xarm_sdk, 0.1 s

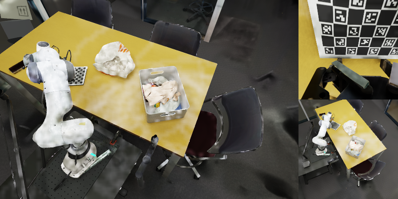R 308 711 6, -23 29 -93, -79 -61 0, 83. Camera -62 -489 1123, 47 26 -84, 52 -86 2
arm.set_servo_cartesian([307.8, 710.8, 6.1, -180.0, 21.6, -52.0])
arm.set_gripper_position(845)

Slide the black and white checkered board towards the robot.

arm.set_servo_cartesian([336.0, 701.6, 7.2, -179.9, 22.0, -59.0])
